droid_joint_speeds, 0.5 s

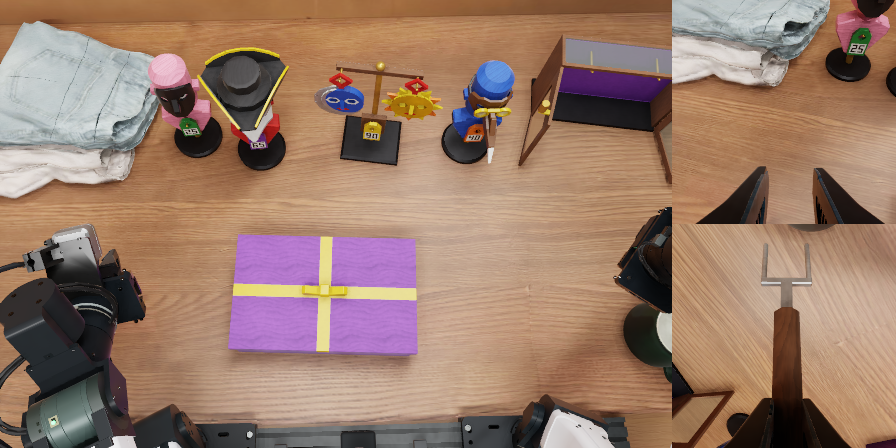R joints -23 70 71 -77 3 103, 209 -348 221, 21 -16 -97, -77 58 -26, 14. L joints 25 34 33 -34 12 8, 234 321 205, 81 15 -57, 19 -98 1, 22. Camera 34 33 899, 33 -1 -94, -2 -100 0

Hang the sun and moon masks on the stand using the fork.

[-0.62, 0.30, 0.26, -0.17, -0.25, 0.01, 1.00, 0.00, 0.00, 0.00, 0.00, 0.00, 0.00, 0.76]
